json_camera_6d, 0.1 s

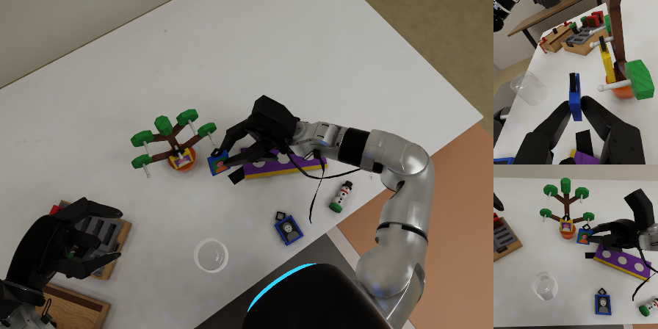R -49 -8 721, -70 69 19, -46 -64 62, 10, tips -5 89 143, 3 118 142, -47 55 75. L -213 112 540, 99 -4 12, -7 -96 28, 54, tips 14 70 136, 15 140 133, 55 59 66. Camera 765, -1 -32 -95
{"right": {"position": [-0.049, -0.008, 0.721], "rotation": [-0.546, -0.345, -0.764, -0.462, -0.636, 0.618], "gripper": 0.010, "thumb": [-0.005, 0.089, 0.143], "index": [0.003, 0.118, 0.142], "middle": [-0.047, 0.055, 0.075]}, "left": {"position": [-0.213, 0.112, 0.540], "rotation": [-0.100, 0.287, 0.953, -0.072, -0.957, 0.281], "gripper": 0.054, "thumb": [0.014, 0.070, 0.136], "index": [0.015, 0.140, 0.133], "middle": [0.055, 0.059, 0.066]}}

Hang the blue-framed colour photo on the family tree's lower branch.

{"right": {"position": [-0.047, -0.019, 0.731], "rotation": [-0.556, -0.340, -0.758, -0.443, -0.651, 0.617], "gripper": 0.002, "thumb": [-0.005, 0.089, 0.143], "index": [0.003, 0.119, 0.142], "middle": [-0.047, 0.055, 0.075]}, "left": {"position": [-0.214, 0.112, 0.540], "rotation": [-0.106, 0.290, 0.951, -0.079, -0.956, 0.283], "gripper": 0.062, "thumb": [0.013, 0.071, 0.136], "index": [0.015, 0.140, 0.133], "middle": [0.055, 0.059, 0.066]}}
